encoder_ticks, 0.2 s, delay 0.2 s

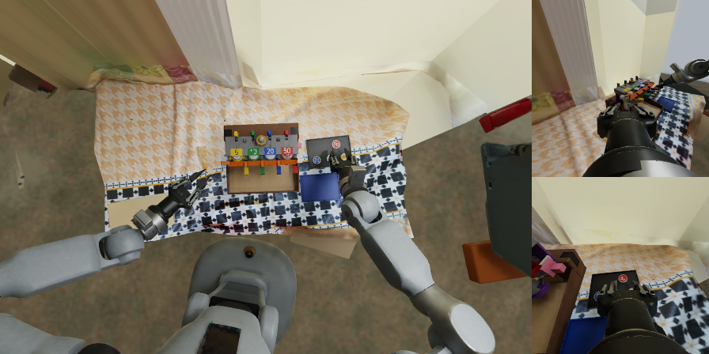R joints -12 36 -57 90 88 -16 27, 616 -259 40, 70 13 -71, 18 -98 0, 44. L joints -29 -10 119 -127 -64 -20 -24, 435 157 190, 78 -52 -35, -55 -83 0, 23. Camera 364 -40 1082, 10 2 -99, 18 -98 0
1914,2458,1403,3072,3046,1864,2350,44,1718,1934,3398,601,1318,1816,1777,23

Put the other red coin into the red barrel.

1913,2488,1402,3034,3048,1861,2348,45,1718,1934,3398,601,1318,1816,1777,22
